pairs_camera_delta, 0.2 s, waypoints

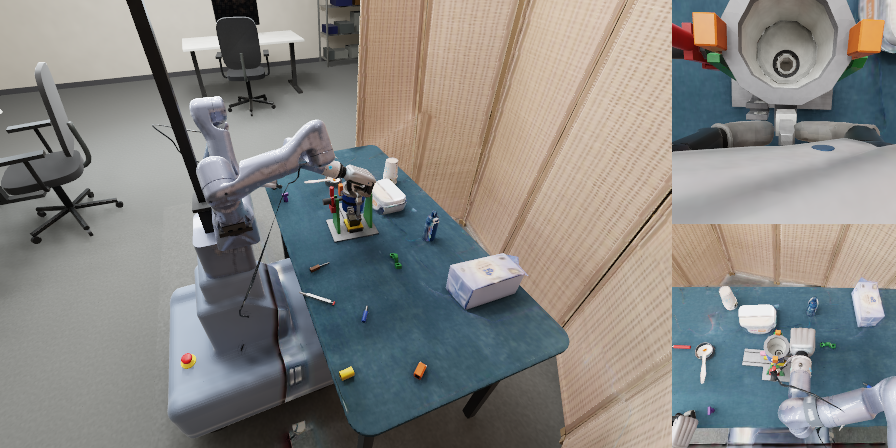R 85 -103 1156, -7 57 82, 96 -20 22, 15, tips -6 111 105, -24 127 132, -28 82 82, -48 88 81, -64 89 70. L -303 -184 1531, 13 9 99, 99 10 -14, 36, tips -16 104 110, -2 134 136, 8 89 66, 27 85 67, 45 85 61. Camera 873, -1 -76 -65

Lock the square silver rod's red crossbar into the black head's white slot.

R: position x=+0 y=+0 z=+0 grip=+7 thumb thumb_x=+0 thumb_y=+0 thumb_z=+0 index index_x=+0 index_y=+0 index_z=+0 | L: position x=+2 y=+0 z=+8 rotation rx=+0.0 ry=+0.0 rz=-0.2 grip=+7 thumb thumb_x=+0 thumb_y=+0 thumb_z=+0 index index_x=+0 index_y=+0 index_z=+0 ring ring_x=+0 ring_y=+0 ring_z=+0
